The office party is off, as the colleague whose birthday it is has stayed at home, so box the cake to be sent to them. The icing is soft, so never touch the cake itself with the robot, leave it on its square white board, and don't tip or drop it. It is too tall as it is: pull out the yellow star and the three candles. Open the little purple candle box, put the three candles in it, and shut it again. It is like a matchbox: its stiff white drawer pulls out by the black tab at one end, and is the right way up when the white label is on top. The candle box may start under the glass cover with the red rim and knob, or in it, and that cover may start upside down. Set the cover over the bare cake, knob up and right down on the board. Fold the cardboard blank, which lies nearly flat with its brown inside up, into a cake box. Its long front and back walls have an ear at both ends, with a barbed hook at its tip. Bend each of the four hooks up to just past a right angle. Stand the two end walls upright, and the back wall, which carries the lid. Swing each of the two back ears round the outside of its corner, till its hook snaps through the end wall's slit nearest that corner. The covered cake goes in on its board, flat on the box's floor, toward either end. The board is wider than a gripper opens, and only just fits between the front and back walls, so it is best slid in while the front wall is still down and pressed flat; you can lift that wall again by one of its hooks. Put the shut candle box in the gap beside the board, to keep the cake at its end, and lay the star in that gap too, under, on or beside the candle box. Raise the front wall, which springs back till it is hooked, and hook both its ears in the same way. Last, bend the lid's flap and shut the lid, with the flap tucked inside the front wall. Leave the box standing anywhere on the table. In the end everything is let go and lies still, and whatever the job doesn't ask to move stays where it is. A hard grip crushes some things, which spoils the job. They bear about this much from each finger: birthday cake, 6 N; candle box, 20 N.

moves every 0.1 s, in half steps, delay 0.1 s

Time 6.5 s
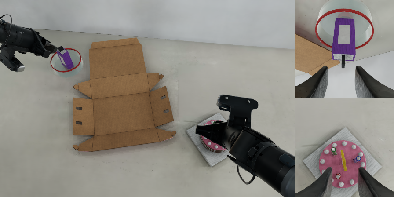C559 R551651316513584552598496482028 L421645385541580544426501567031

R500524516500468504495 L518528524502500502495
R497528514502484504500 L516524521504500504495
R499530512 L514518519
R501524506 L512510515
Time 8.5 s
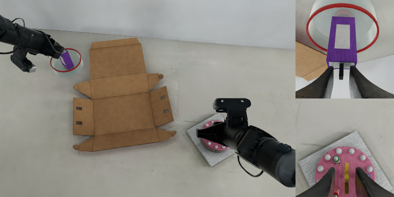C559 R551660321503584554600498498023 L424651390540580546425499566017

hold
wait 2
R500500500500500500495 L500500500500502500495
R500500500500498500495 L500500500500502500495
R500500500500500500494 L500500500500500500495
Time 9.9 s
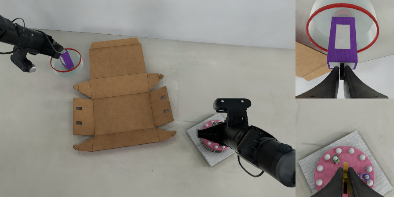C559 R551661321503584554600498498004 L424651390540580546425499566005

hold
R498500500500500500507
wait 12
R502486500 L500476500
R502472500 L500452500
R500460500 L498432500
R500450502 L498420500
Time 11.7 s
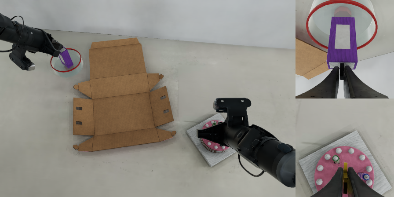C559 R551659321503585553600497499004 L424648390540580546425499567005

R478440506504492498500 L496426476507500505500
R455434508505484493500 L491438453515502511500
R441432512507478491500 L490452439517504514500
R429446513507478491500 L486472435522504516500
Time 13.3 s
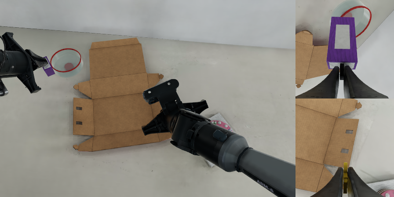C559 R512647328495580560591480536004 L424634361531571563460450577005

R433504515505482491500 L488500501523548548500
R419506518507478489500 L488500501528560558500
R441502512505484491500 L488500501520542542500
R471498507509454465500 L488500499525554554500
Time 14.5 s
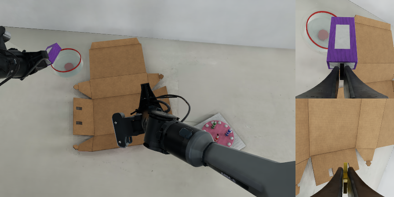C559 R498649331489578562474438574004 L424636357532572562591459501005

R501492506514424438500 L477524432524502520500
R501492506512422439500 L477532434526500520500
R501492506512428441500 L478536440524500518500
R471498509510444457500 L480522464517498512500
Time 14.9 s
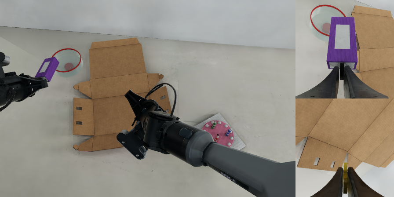C559 R497648331488578562426452546004 L422641345528567569595469491005

R443508514508464475500 L483508486509496507500
R421512516507474485500 L488498497504496502500
R441508510505482493500 L490500499
R441510510505482493500 L490500497
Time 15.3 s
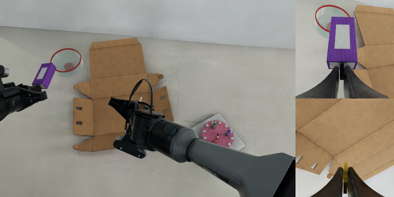C559 R488651333486577562411463526004 L421642342526564573596474489005

R433512513505480491500 L492502497
R419516516507478489500 L494502497
R441510510505484491500
R444516507503484492500
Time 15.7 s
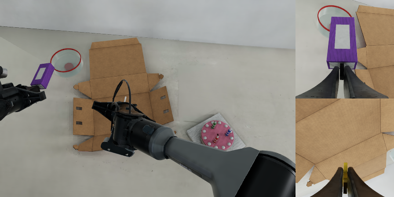C559 R477654335483577562407466516004 L420643341525564573596474490005

R439520512505482491500
R433524513505480491500
R449520509503484494500
R458522504503486494500
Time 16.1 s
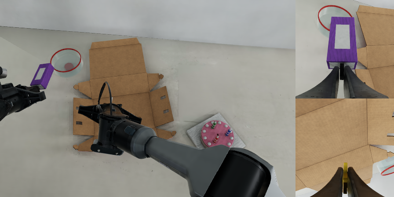C559 R468659336480576562404471505004 L420643341525564573596474491005

R468522505502488496500
R470522505502490496500
R472518505502490498500
R474512503504490500500
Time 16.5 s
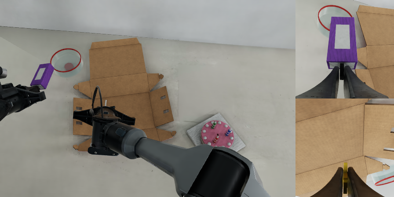C559 R464664337480577561403475499004 L420643341525564573596474491005

R476506502504492500500
R478504502504492502500
R478502504502492502500
R478502504502492502500
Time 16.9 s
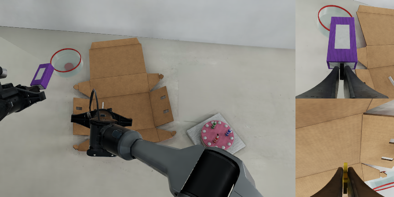C559 R461668337479577561403477496004 L420643341525564573596474491005

R480502504502494500500
R484498502
R488494501
R492492499
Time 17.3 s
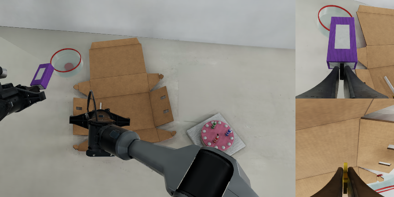C559 R459669337478576561403478493004 L420643341525564573596474491005

R494492501
R494492501
R494492501
R494494501
R496496500
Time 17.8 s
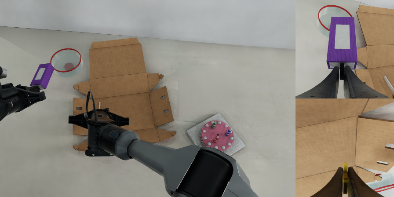C559 R459669338477576561403477492004 L420643341525564573596474491005

hold
hold
hold
hold
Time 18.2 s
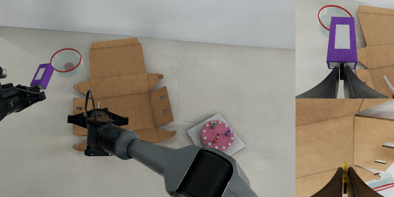C559 R458668338477576561403477492004 L420643341525564573596474491005

R498510502502500502505
R496516504
R494522505502500504500
R494516503
R494514503502500504500
R494516503
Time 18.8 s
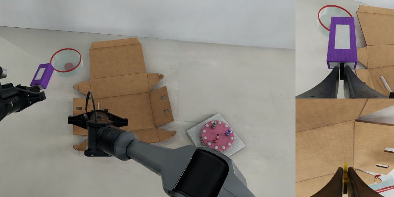C559 R458671338476575562403475493004 L420643341525564573596474491005

R494518503504500504500
R494520505
R494516503
R498512500
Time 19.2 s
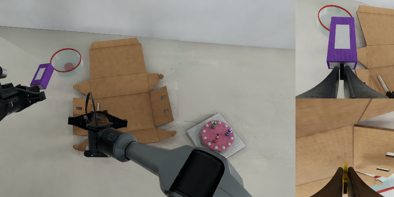C559 R457673339476574563404474493004 L420643341525564573596474491005

R500506500
hold
hold
hold
hold
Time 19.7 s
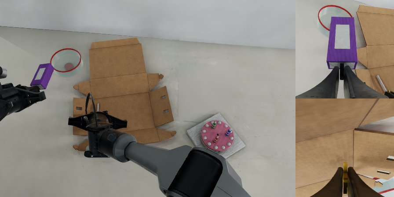C559 R457674339475573563404474493004 L420643341525564573596474491005

hold
hold
hold
hold
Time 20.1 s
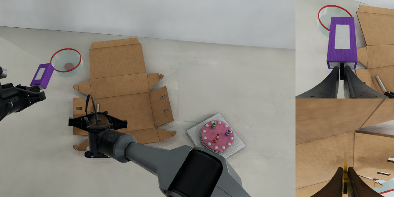C559 R457674339475573563404474492004 L420643341525564573596474491005

hold
R500500500500500500516
R500500500500500500517
R500500500500500500511
hold
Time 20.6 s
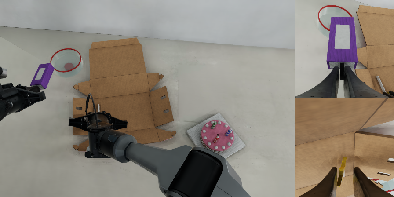C559 R457674339475573563404474492019 L420643341525564573596474491005

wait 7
R500482500
R500464500
R500450500
R498436500
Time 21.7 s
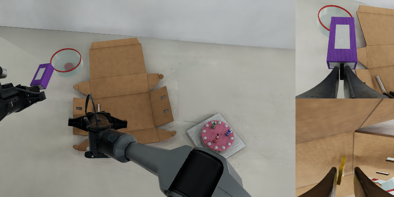C559 R456673338475574562404474491019 L420643341525564573596474491005

R517438488493512507500
R535446472481524514500
R552460459473534517515
R564476452470538517515
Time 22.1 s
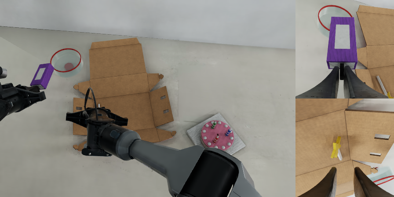C559 R459664336475576561405470498022 L420643341525564573596474491005

R567484449470538517508 L523498484499508512500
R569486449470538517500 L545494467498518524500
R568486453470540519500 L562500454497526532500
R568486453468540519500 L569510449495530535500
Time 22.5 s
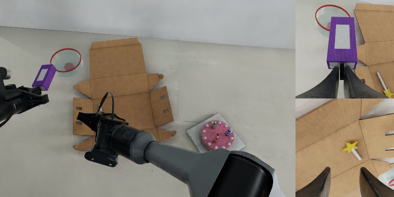C559 R469662327479583552409464522033 L423641339523565572597481486005

R568488451468540517514 L567518449497532534500
R570490451468540517514 L563518450501532532500
R567492449468538517508 L562518452505532530500
R567492449468538517500 L560518454507532529500
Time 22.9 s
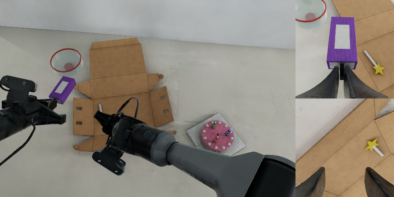C559 R480660319481589542420461546046 L435644330525570567594499467005

R565492449470538517500 L560518456509534527500
R565490447468540519500 L560516458513534527500
R563492448468540519515 L560516458514538525500
R563492448468538519515 L558514460516536521500
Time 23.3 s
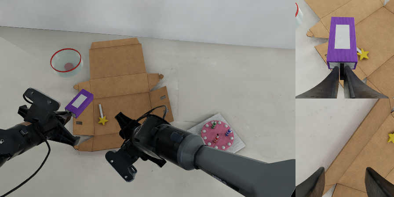C559 R490659311480593532435463566050 L445647322528571564584514448005

R563494448468538519508 L558514460516538517500
R563494446468536517500 L560516460517540514500
R561496446468536517500 L564516458517542510500
R559496446468536517500 L568518457517544508500
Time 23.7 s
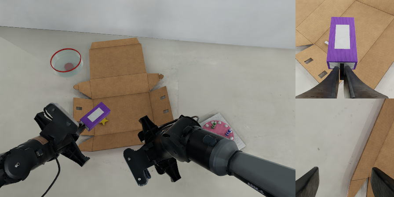C559 R501658303477595521455470584061 L454650314535570563569526433005

R559496444468536519500 L572520455515544505500
R559496444470534519500 L572522455512544503500
R559498444470534519500 L574522453508542499500
R557500444468534519500 L576522450506542495500
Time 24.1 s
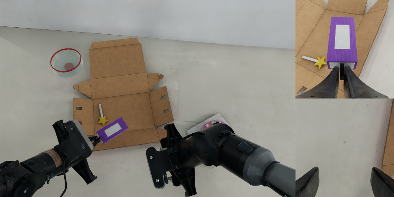C559 R512658294471595511476481595061 L464654307547567558550534420005

R553508447468534519500 L576524450501540494500
R551514447468532521500 L575524448497540490500
R531510463479522516500 L575526446493540489500
R510502479489510509500 L577526444489540487500
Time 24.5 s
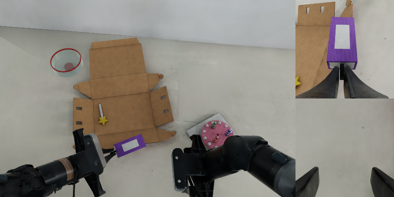C559 R521660287464593503496495600061 L475658300559566546532533411005

R497494492495502507500 L577526442483538486500
R496494496 L579526444478536484500
R496494496 L581524446474536482500
R496494496 L576522450474532482500
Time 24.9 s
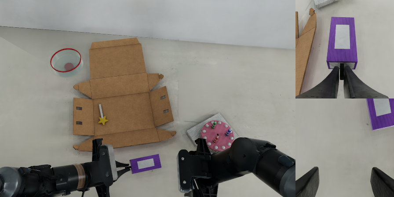C559 R522660285462592502499498600061 L484664292569567527516523404005

R498496496 L559514462479524486500
R498496500 L545516469479520488500
L538518476479516490500
L536520476479514492500
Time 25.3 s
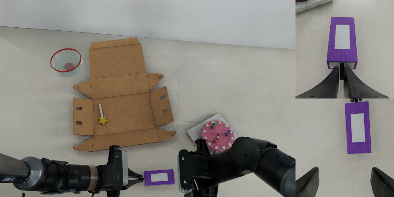C559 R522660284461592500499499600061 L492668286575565510504510401005

L530516481481512492500
L523510486487508493500
L517508492491506495500
L512510495495504494500
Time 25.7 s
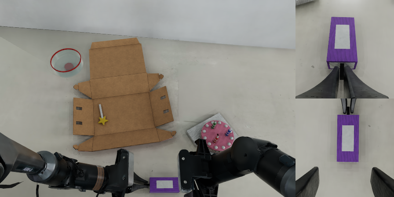C559 R522660284460592500499500600061 L496672284577564500499502400005

L510510497497502494500
L510510497
L510512499
L508512499
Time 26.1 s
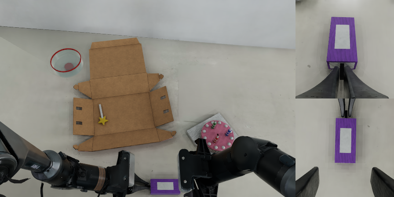C559 R522660285460592500499499600061 L496674283577564499498500400005

L508506499
L506502499
L506502499
L506502497
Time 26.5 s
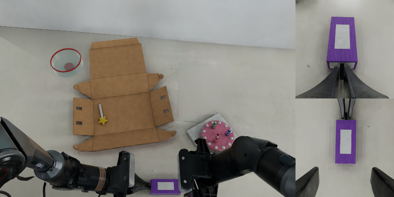C559 R522660285460592500499499600061 L496675283578563499498500400005

L506502499
L504502500
hold
hold
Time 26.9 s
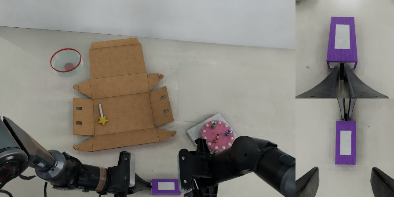C559 R522660285460592500499499600061 L497675283578562498498500400005

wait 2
R490512499
R480524500
R472536501502502498500
R468544501
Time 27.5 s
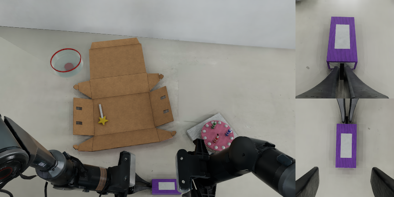C559 R520661285460592500499499600061 L497675283578562498498500400005

R470548499
R472548497
R480552496
R487552495
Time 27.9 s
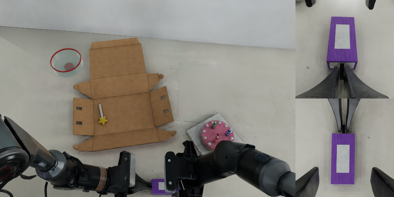C559 R515666286460592502500498600061 L497675283578562498498500400005

R495546494
R499540492498502498495
R503536492498502498495
R505534491498500496494
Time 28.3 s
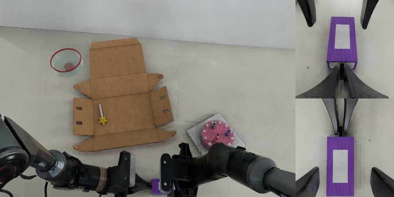C559 R513672286459591503501498600059 L497675283578562498498500400005

R505534491
R507534491
R507532489
R507528489
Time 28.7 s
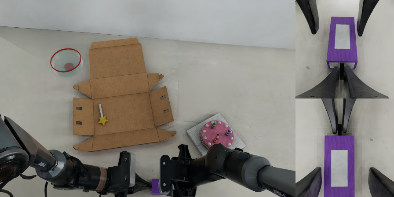C559 R513675287459591503501498600055 L497675283578562498498500400005

R507522489498500496495
R507518489498500496495
R507514489
R507514489
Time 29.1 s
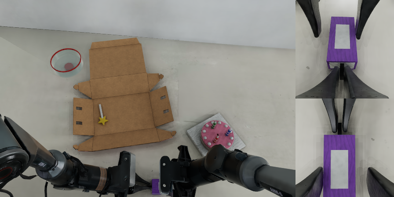C559 R513676287459591503501498600051 L497675283578562498498500400005

R509514489
R507512491
R503508494498500498495
R502504498500500498495
